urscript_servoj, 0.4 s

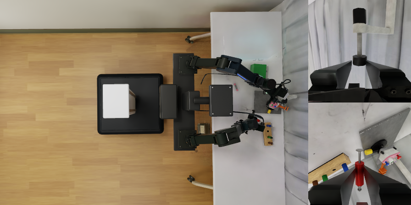R joints 16 115 49 22 -2 37, 439 -112 100, 69 22 -69, 16 88 44, 16. L joints -21 118 75 32 15 2, 545 7 290, 81 -56 -18, 57 82 0, 30. Camera -266 -50 1983, 2 2 -100, 100 1 2
servoj([0.2801, 2.0073, 0.8514, 0.3820, -0.0406, 0.6543]) # right
rq_move(207) # right
servoj([-0.3593, 2.0528, 1.3011, 0.5594, 0.2680, 0.0424]) # left
rq_move(165) # left

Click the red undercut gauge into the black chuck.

servoj([0.3241, 2.0708, 0.7880, 0.7392, -0.0090, 0.4167]) # right
rq_move(255) # right
rq_move(206) # left
